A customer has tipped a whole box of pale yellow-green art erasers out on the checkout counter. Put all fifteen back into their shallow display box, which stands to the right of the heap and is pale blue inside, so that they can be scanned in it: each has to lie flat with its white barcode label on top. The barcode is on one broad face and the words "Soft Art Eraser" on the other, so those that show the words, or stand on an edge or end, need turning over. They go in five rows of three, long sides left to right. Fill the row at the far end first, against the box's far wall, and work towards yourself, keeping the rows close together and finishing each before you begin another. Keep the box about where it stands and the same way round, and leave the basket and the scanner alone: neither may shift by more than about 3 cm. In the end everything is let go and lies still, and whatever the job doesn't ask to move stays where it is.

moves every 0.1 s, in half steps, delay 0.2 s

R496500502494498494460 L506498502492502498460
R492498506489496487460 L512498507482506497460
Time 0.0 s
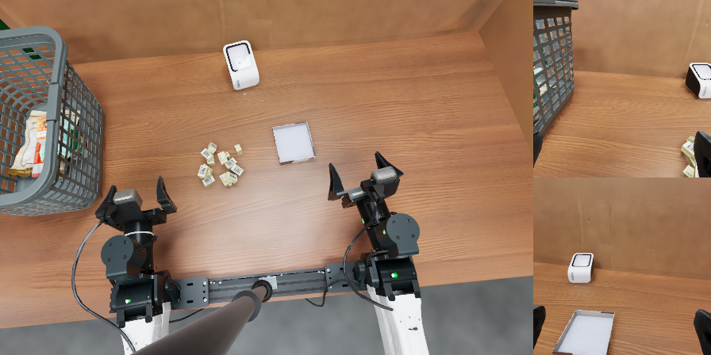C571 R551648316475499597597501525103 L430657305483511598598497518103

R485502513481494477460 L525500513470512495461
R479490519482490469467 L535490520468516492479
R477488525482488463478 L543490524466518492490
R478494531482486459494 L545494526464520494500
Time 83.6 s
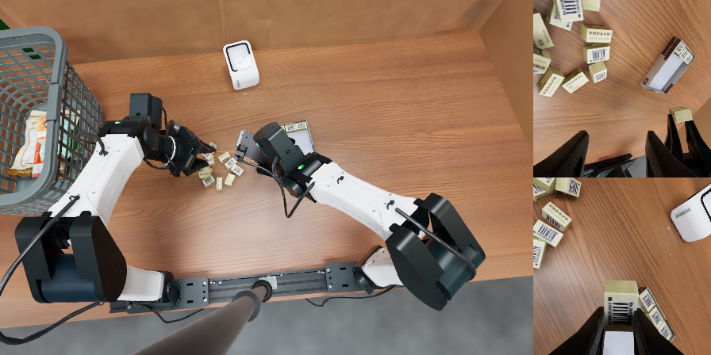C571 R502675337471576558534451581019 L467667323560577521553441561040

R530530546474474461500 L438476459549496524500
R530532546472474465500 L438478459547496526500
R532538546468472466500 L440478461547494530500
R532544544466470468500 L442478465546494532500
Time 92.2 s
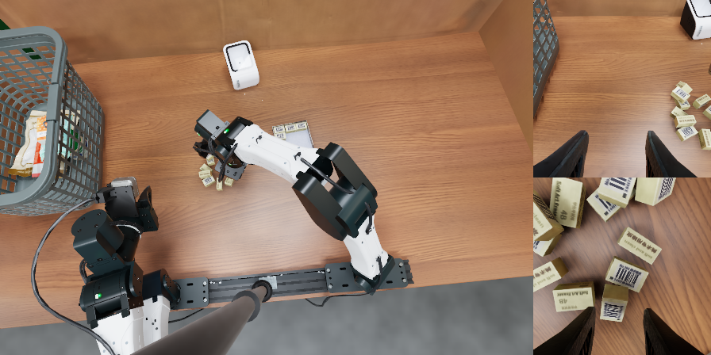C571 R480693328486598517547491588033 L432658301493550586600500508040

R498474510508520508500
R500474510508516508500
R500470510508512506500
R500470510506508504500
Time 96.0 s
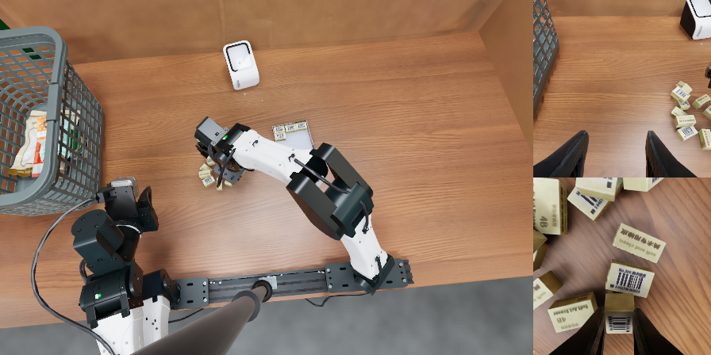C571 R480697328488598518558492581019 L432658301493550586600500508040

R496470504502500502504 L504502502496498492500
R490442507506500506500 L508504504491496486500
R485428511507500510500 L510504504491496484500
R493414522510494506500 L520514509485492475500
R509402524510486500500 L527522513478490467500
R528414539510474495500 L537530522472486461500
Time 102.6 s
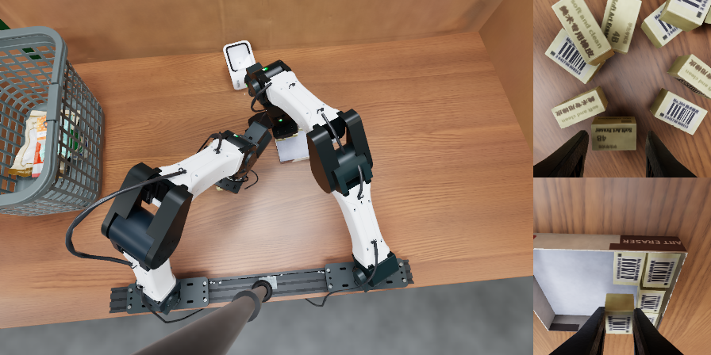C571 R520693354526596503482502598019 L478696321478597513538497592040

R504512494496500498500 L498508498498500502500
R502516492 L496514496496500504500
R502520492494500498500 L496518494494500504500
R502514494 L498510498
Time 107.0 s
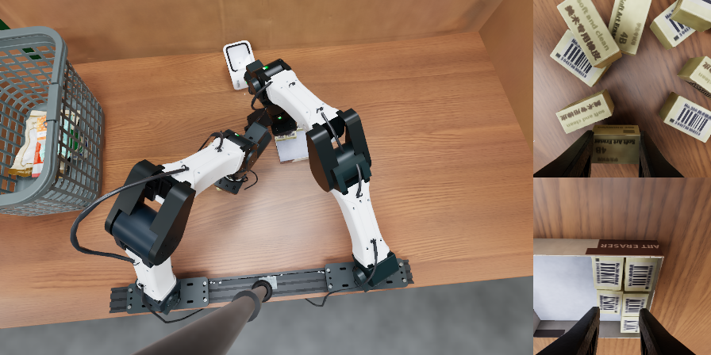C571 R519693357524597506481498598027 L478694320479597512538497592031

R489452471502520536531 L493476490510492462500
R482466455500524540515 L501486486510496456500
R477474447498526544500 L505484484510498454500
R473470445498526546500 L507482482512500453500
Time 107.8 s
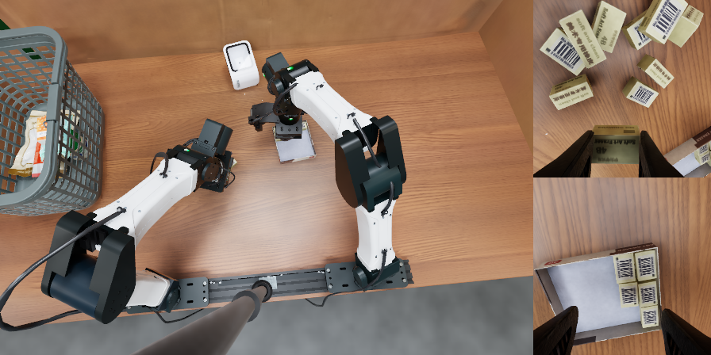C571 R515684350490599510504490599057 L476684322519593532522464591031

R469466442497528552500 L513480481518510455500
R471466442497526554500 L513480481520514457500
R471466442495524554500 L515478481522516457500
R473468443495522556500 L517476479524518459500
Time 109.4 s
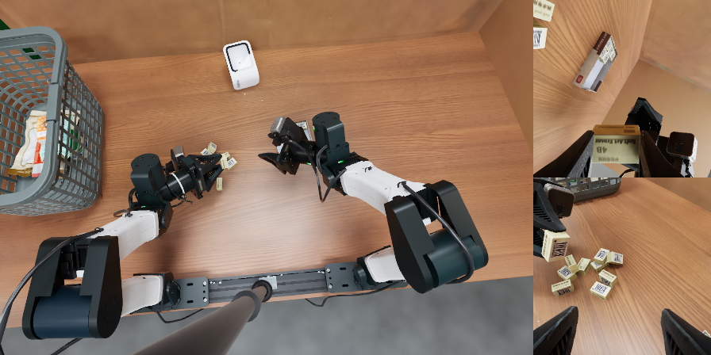C571 R500670332412535533537507592057 L476669323580525554496411546031

R482498429470472545500 L517462489533542486500
R475498435470464539500 L517474479523540489500
R469498442472460535500 L518484469512536491500
R454500452477460523500 L513488475510526495500
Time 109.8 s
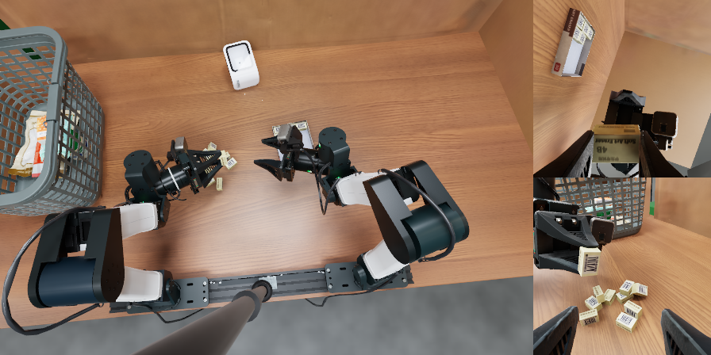C571 R496665326403509522524513596057 L477665323590511543497405531031

R442498463479462513500 L509492484506516496500
R449490471488472507500 L506492492506510498500
R455494476488478503500 L504494496504508498500
R459504478484482497500 L502496498504506498500
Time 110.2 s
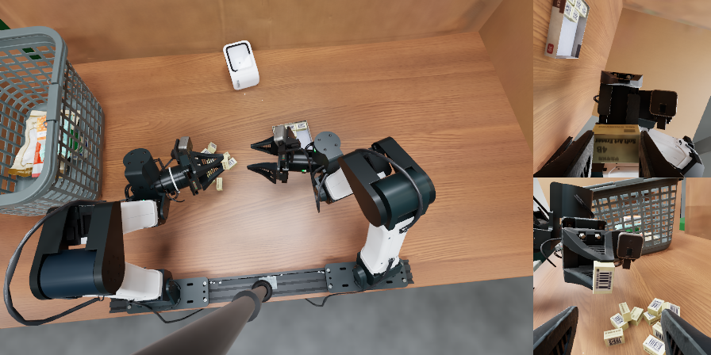C571 R489664323400499506506520598057 L478664320593508536497404529031

R459508480486482497500 L502496498504506498500
R467506480490486498500
R473506481492488498500
R475502481492490498500
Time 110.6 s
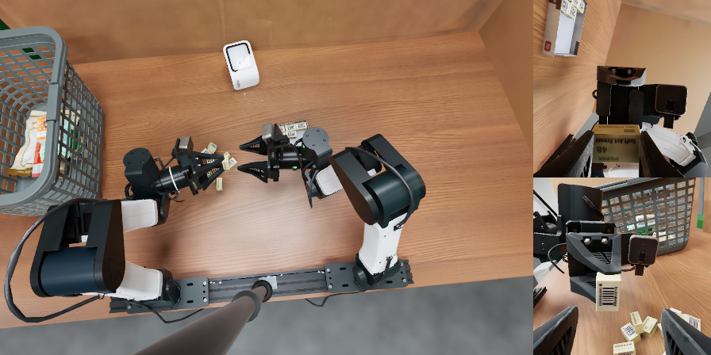C571 R484665323400500500500524597057 L478664319594507534497404528031

R473500481494490500500
R473502483494490500500
R477504483494490498500
R481498485496492498500
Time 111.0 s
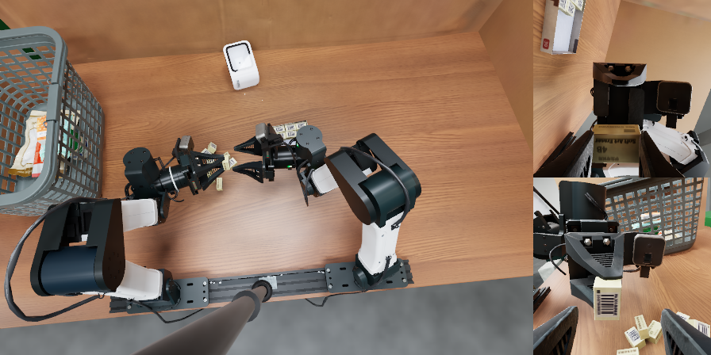C571 R481665322400500497497525597057 L478663319594506533497404527031

R483494485496492500500
R487492485498494500500
R489494483498494500500
R491498484498494500500
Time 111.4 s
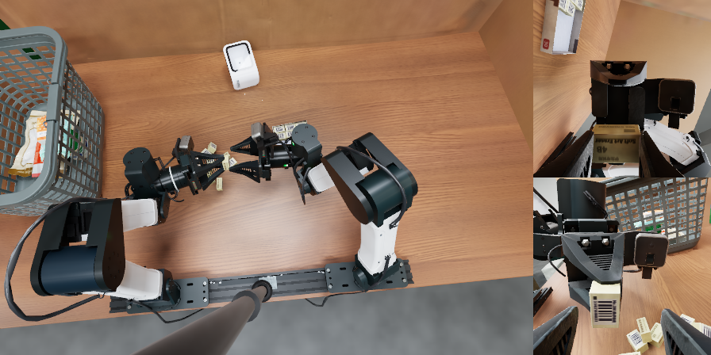C571 R479665322400501496496526596057 L478663319594506533497404527031

R491496484498494500500
R491496484498494500500
R491496484
R495496488
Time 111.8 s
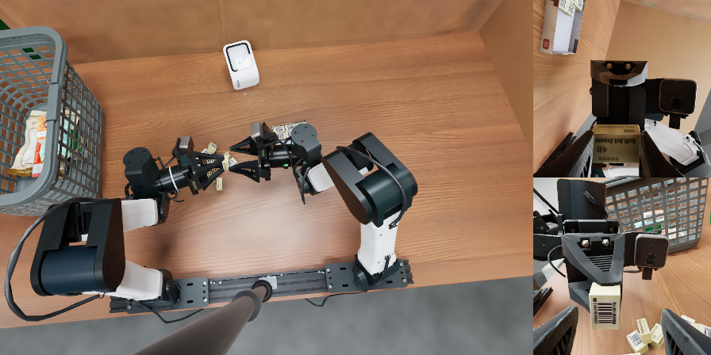C571 R479665322400501495495526596057 L478663319594506533497404527031

R498496492
R498496496
R500496496
R500496498
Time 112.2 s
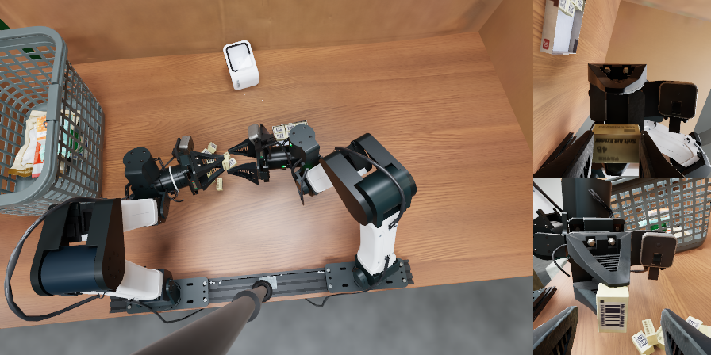C571 R478665320400501493494527596057 L478663319594506533497404527031

R500496498
R500496500
R500496500
R500496500
R500496500
R500496500
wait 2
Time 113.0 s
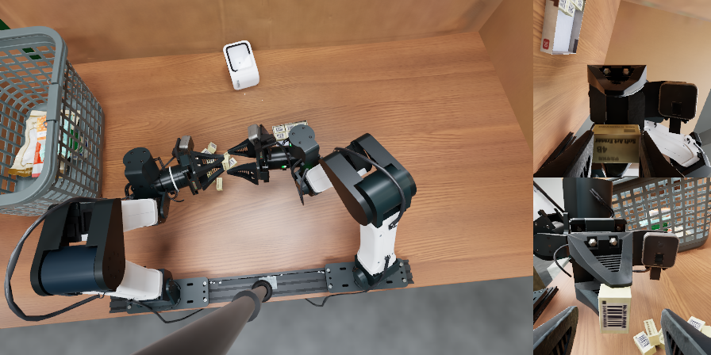C571 R478665320400501493493527596057 L478663319594506533497404527031

hold
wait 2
R500500500500500500460
R500500500500500500460
R500500500500500500476
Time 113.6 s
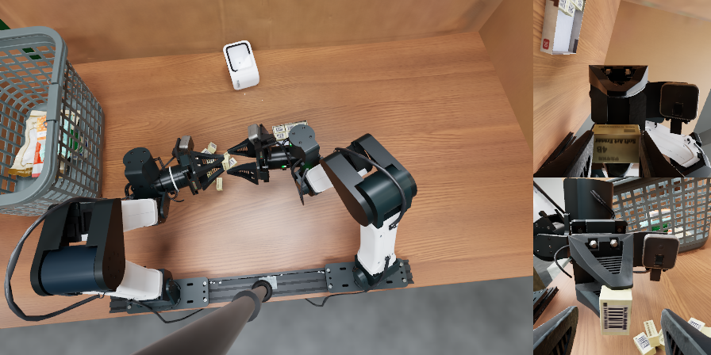C571 R478665320400501493493527596037 L478663319594506533497404527031

R502500502500502500493
R502500502500502500493
R502500502500502500494
R502502502500502500504 L500500500500500500522
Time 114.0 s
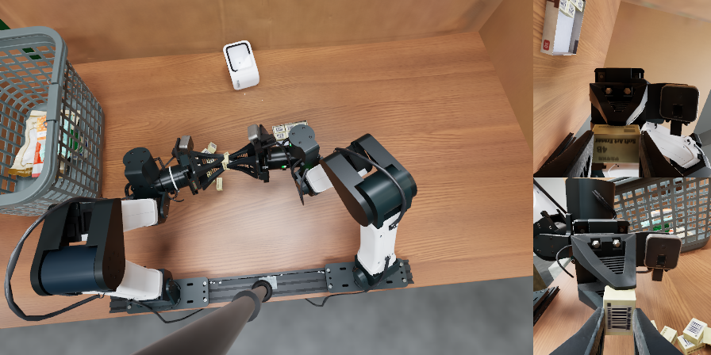C571 R478664320400501492493527596019 L478663319594507533497404527031

L500500500500500500522
L500500500500500500513
hold
hold
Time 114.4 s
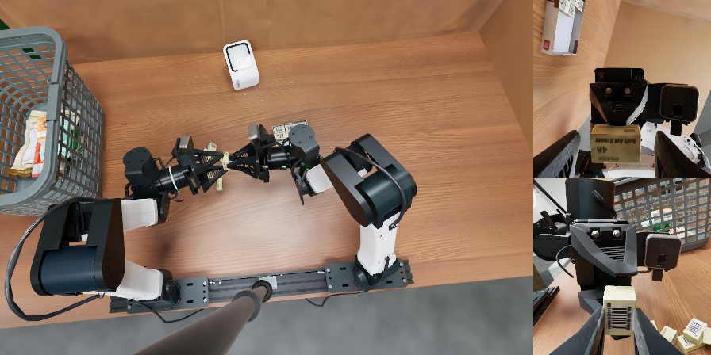C571 R478664320400501492493527596019 L478663319594507533497404527051

hold
R514494499500504500500 L494496492500496500500
R526488497502506500500 L487494483500494500500
R532494500504514492500 L477498481500484506495
R535504512507520484500 L475502481499476514495
R541516524515528473500 L482498495509476524500
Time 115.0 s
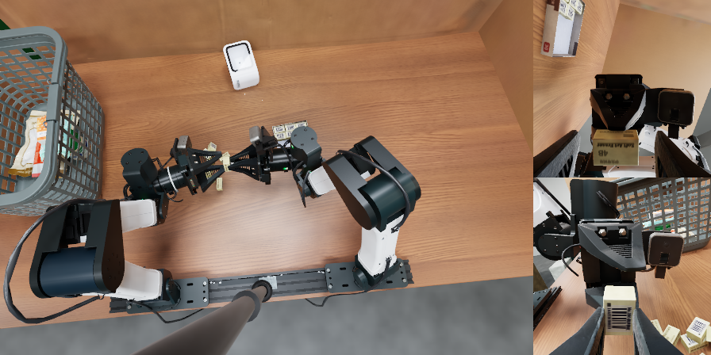C571 R480663318400502493494529596019 L476663319593507536496404528050

R544520536524530467500 L489492513518476535500
R543506554538528466500 L489500521518478543500
R541492568546526464500 L485504527518480549500
R540492572546518460500 L483508525517484555500
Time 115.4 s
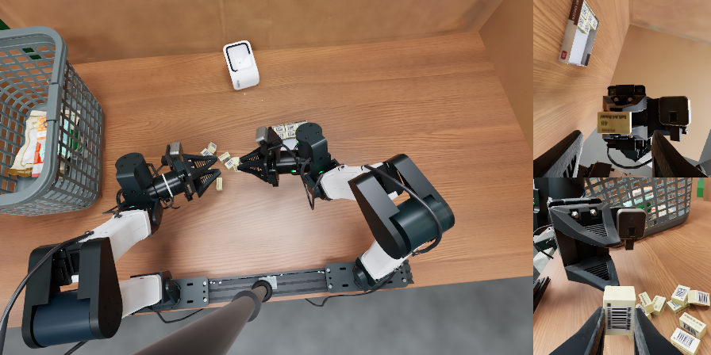C571 R487667320402521506513530594019 L474664318586520546505405531047

R542490574546514456500 L481512521515488557500
R547498568542508454500 L481514521513494559500
R549504565538504452500 L479516519511498561500
R549508563535498450500 L479524519507504560500
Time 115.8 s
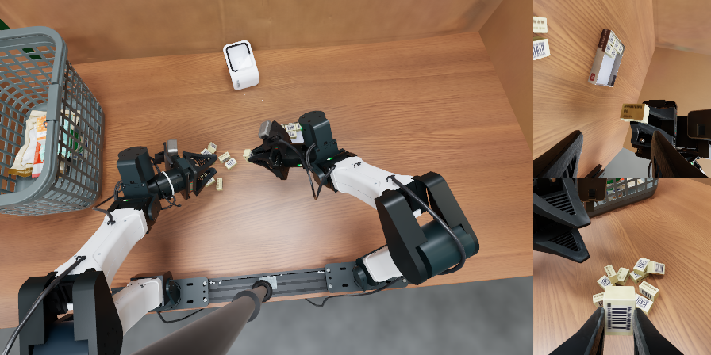C571 R494670327412544517526516595019 L472667320576542550527410534047

R551512563531494447500 L479528517505506560500
R553514565527490449500 L479532517501510560500
R555524565521486447500 L477540511497512558500
R557538561513484447500 L475540511495514558500
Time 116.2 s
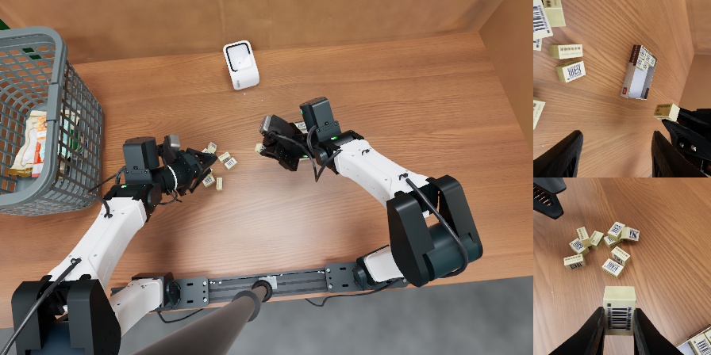C571 R502672333426564520527501596019 L470671321563563546552422535047

R557540559511480446500 L476538509495516558500
R559538559509478448500 L475534511497518558500
R561538559507476448500 L476532509497520558500
R561546557500474450500 L474528509497520558500
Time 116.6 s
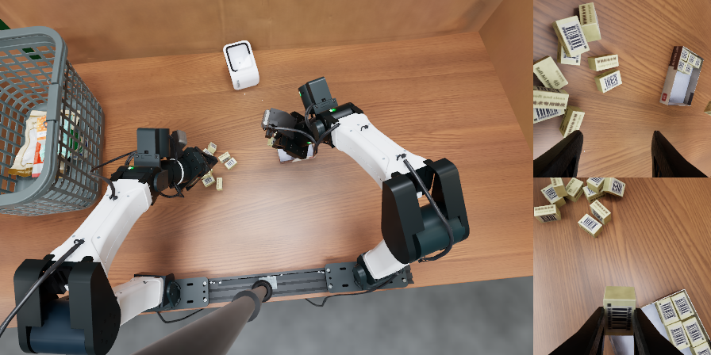C571 R510677339446583515519495598019 L467678322547580537574442534047

R561554555496472452500 L474524509499520558500
R561550555496472454500 L471526511501520556500
R561544553498472456500 L472526509499520556500
R546528542501478470500 L474522503500514542500
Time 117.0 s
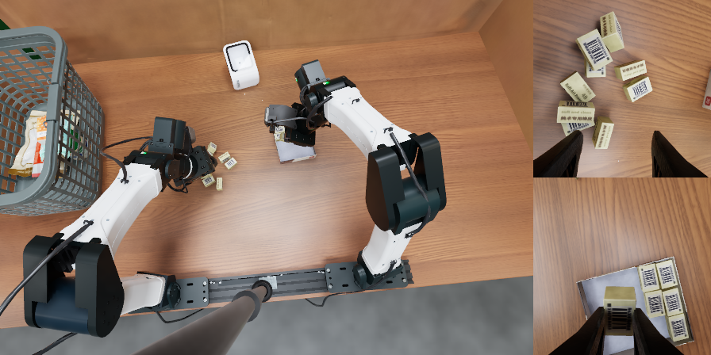C571 R519683345467594505506496600019 L465682324528591532590464525047

R542526538501482474500 L478512507504512536500
R538528532497486476500 L482504509506508532500
R536532532495486478500 L488504509506508530500
R535532528495488480500 L488502509507508526500
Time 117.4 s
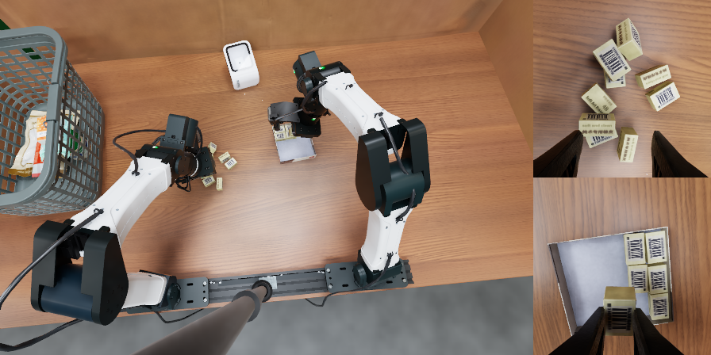C571 R524685350481598504496495600019 L462685325513594531596480519047

R527526521497492486500 L490500507505504520500
R521524517499490486500 L492504504503504516500
R519526515497488486500 L494508500501502512500
R519530515497486484500 L494512496501502512500
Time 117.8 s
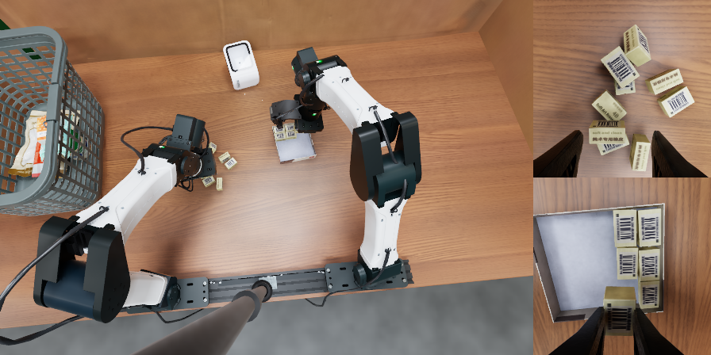C571 R528687354489599504491495600019 L461686325506595532598489516047

R517532515497486482500 L493514490499502512500
R513528511497488486500 L495516486498502510500
R510526508497490488500 L495516484496502508500
R506526506497490488500 L495516482494502508500
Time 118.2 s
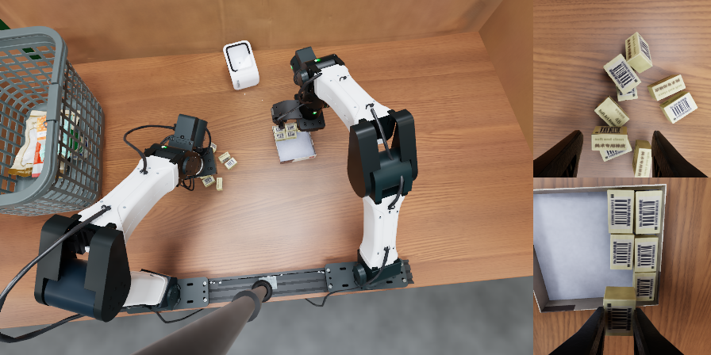C571 R530689356496600505487495599019 L460685326503594534598491515047

R504524504494492492500 L495518482494502508500
R500524502494492494500 L497516482494502506500
R496520502494494496500 L497516482496502506500
R496520502494494498500 L497514484496502506500
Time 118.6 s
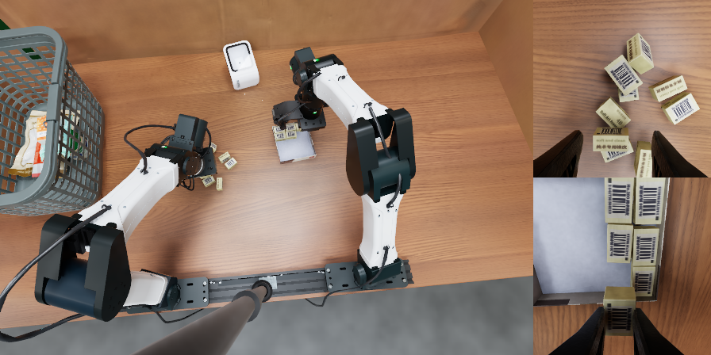C571 R531690356499600505485495599019 L460686326503594534599492515047

R496520502494494498500 L497510488
R494520500494494498500 L498502496
R496518498494496498500 L498502496
R496508500
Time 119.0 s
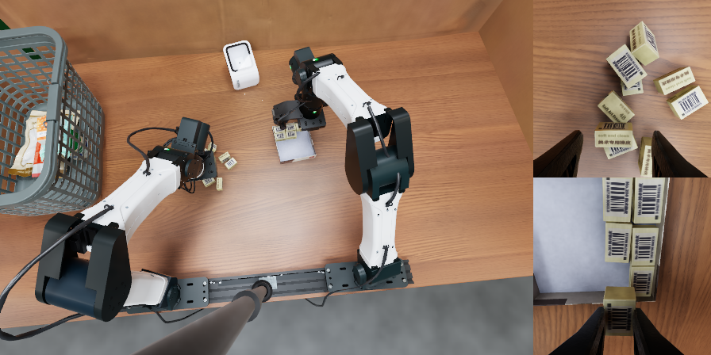C571 R531691357500600504484496599019 L460687325501595532599494514047

hold
hold
hold
hold
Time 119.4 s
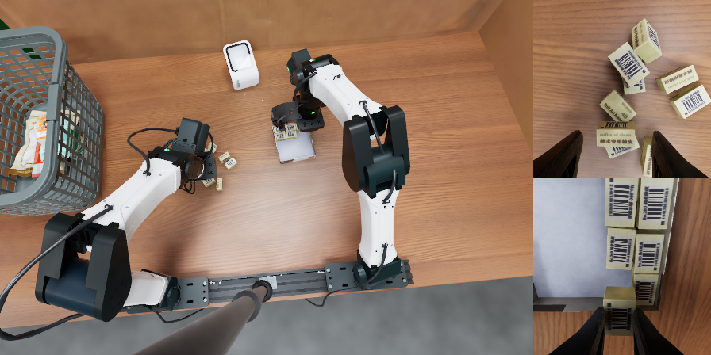C571 R531692357500600502483498598019 L460688324500595532599495514047

hold
R498510498498498500500 L502514496494500500500
R496518498 L502528492490502501500
R498516498498496500500 L502528492490502501500
R500512494 L502528490490502501500
R500506496 L500526492490500501500
R500506496 L500524492490500501500
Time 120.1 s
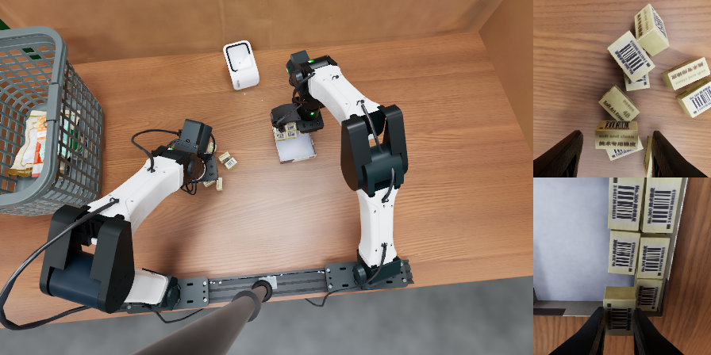C571 R531693356501600501481499598019 L460691323499596528599497514047

R500506496 L500516494494500502500
R500506496 L502504500
R500506496
R502506494
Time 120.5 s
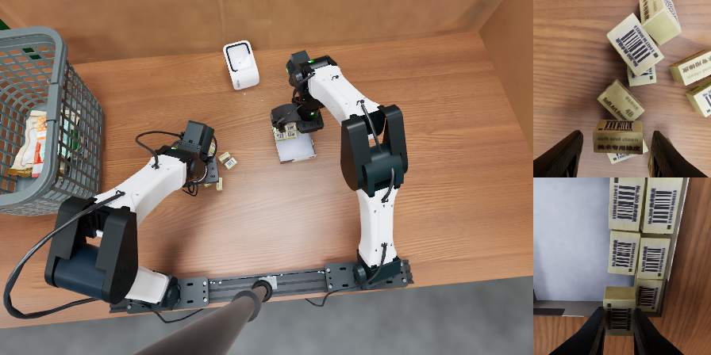C571 R530693357501600501481499598019 L460694322498597524599498513047

R502506494
R502504496
hold
hold
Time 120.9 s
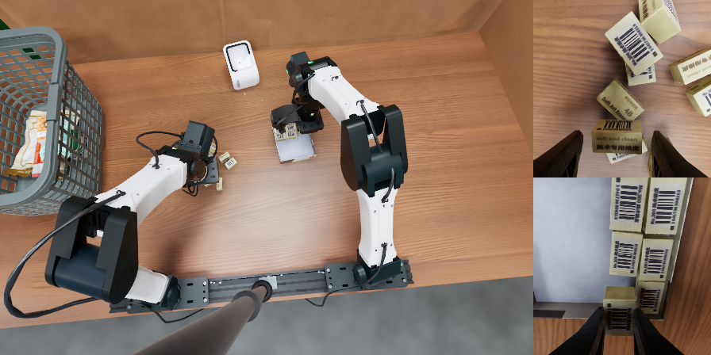C571 R531694356501600501481500598019 L460694322498597524599499513047

hold
L502498504
L502498504
L502498504
R500506498498500498500 L500496504
R500512496 L500496504
R500516496494500498500 L500496504
R500518494494500498500 L500496504
R500512496 L500496504
L500498504
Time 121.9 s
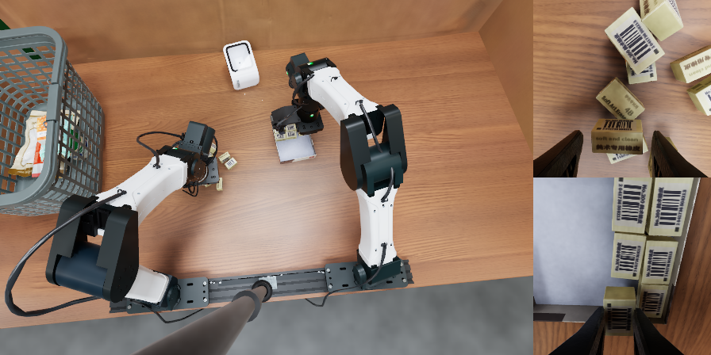C571 R531696355501600499481501598019 L460694322498597524599499513047

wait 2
R498498506502500500500
R495498514506500502500
R495498512
R496498510
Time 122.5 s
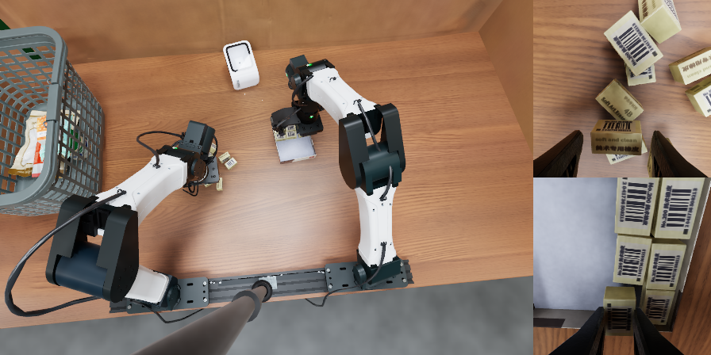C571 R531697355502600499481501598019 L460694322498597524599499513047

R498498506
R498498506
R498498506
R498498506
R498498504
R498498504
hold
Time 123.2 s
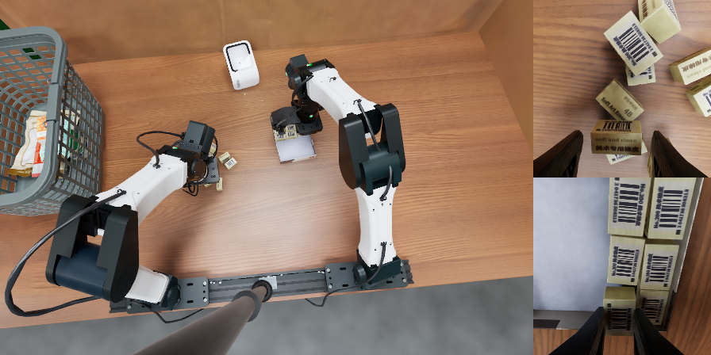C571 R530697356501600500481500598019 L460694322498597524599499513047

hold
hold
R500498502500502500514 L502500500500500500477
R500498502500500500508 L502500500500500500477
L500500500500500500489
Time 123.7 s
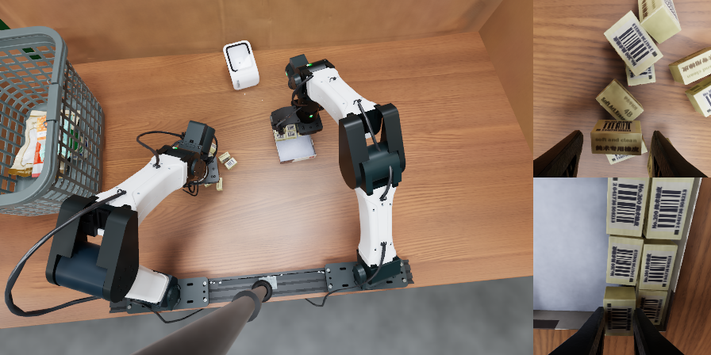C571 R530697356501600500481500598023 L460694322498597524599499513036

L500500500500500500494
L500500500500500500494
L500500500500500500494
L500500500500500500504
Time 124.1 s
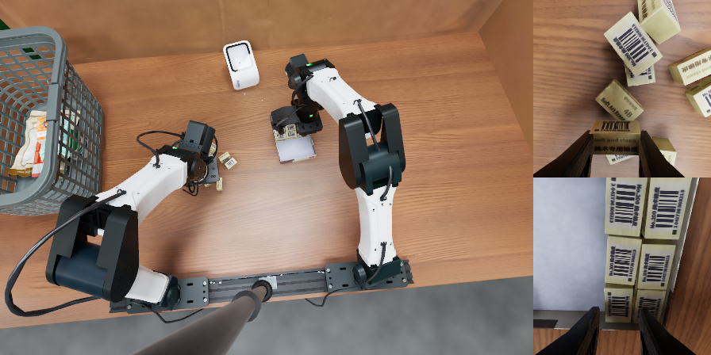C571 R530697357501600501481499598028 L460694322498597524599499513031

R498462510508502502500 L505464512508500496500
R493420524516500505500 L509426526516500495500
R499406520511508511500 L506426506516506499500
R507402512505516514500 L501440482516512503500
